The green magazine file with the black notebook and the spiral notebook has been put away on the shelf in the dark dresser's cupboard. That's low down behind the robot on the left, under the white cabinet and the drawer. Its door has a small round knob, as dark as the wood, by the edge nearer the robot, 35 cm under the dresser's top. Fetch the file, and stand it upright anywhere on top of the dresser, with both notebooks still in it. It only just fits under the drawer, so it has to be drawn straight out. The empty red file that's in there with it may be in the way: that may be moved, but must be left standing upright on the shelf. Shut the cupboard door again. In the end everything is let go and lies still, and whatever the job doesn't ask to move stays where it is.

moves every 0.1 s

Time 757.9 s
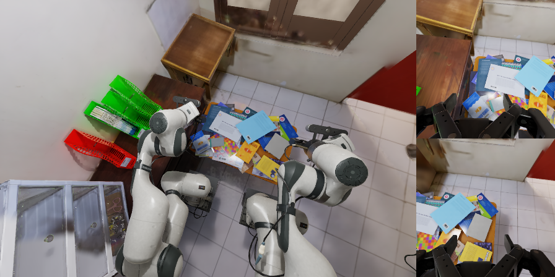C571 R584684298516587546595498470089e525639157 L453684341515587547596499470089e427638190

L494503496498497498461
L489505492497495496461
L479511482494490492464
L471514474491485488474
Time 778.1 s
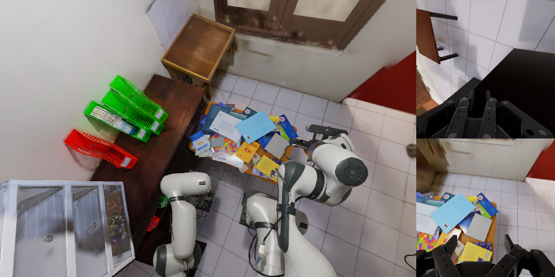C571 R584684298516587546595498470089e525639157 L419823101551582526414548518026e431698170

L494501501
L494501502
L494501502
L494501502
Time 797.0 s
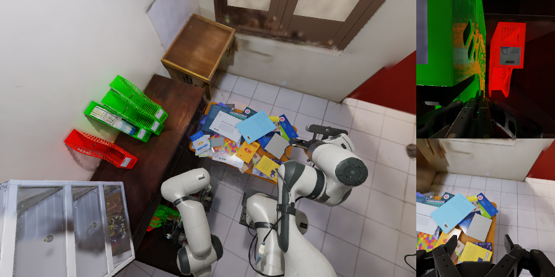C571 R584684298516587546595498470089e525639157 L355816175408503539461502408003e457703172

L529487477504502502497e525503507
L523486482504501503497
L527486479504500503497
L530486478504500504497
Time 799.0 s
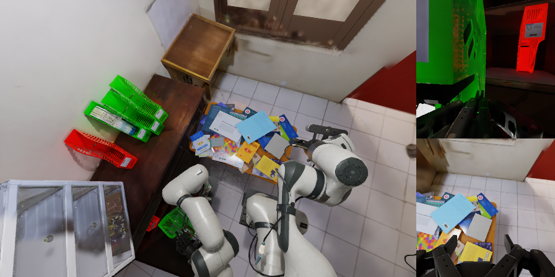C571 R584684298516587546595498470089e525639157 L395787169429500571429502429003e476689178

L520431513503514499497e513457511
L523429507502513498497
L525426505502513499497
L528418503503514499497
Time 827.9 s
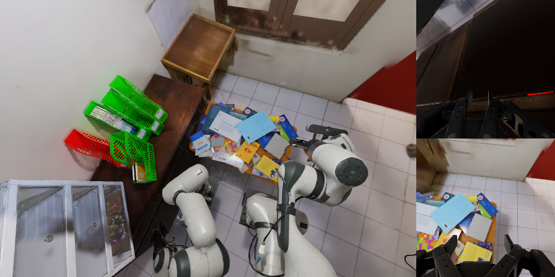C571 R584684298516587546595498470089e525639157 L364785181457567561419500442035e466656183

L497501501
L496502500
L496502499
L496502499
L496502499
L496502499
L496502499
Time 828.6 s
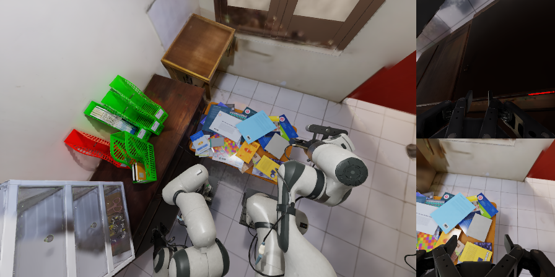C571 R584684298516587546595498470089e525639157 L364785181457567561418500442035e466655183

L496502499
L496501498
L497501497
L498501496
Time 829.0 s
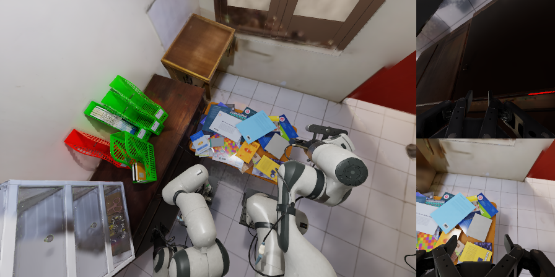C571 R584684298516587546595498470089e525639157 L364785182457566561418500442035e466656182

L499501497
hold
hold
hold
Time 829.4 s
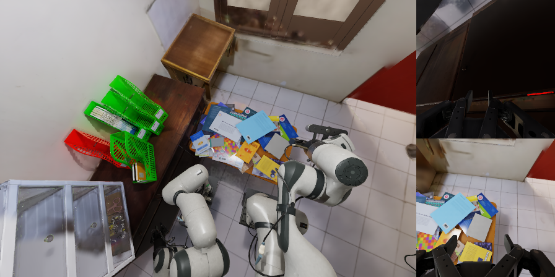C571 R584684298516587546595498470089e525639157 L364785181456566561419500442035e466656182

hold
hold
hold
hold
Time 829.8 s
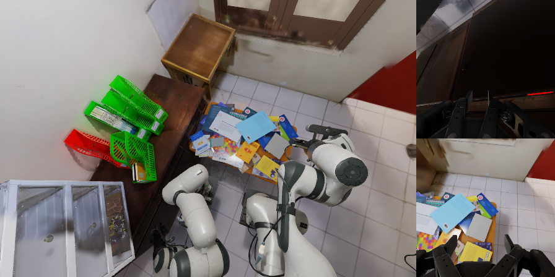C571 R584684298516587546595498470089e525639157 L363785181456566561419500442035e466656182

hold
hold
hold
hold
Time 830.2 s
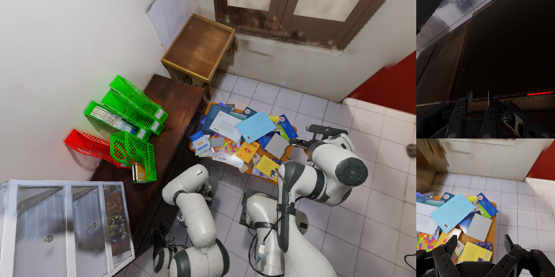C571 R584684298516587546595498470089e525639157 L363785181456566561419500442035e466656182

hold
hold
hold
hold
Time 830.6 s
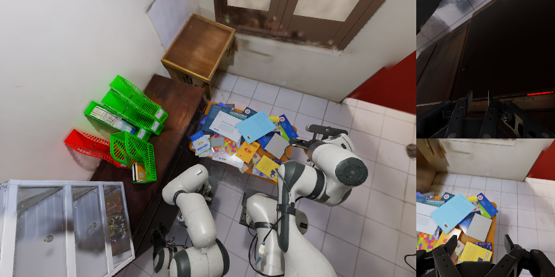C571 R584684298516587546595498470089e525639157 L363785181456566561419500442035e466656182

done
